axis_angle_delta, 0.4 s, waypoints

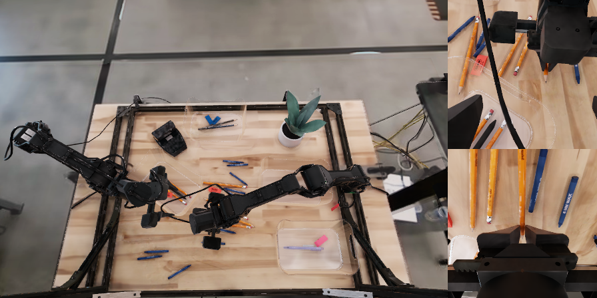R -138 77 31, 3 34 -94, -99 11 0, 7. L -94 185 177, -6 -68 -73, -100 5 3, 79. Camera -307 7 1033, 42 1 -91, -1 -100 -2

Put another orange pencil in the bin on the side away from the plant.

right position: -5.0 -6.8 10.9; rotation: 0.80 0.60 -0.03 6.1; gripper: 0.0
left position: 0.0 0.0 0.0; gripper: 7.9
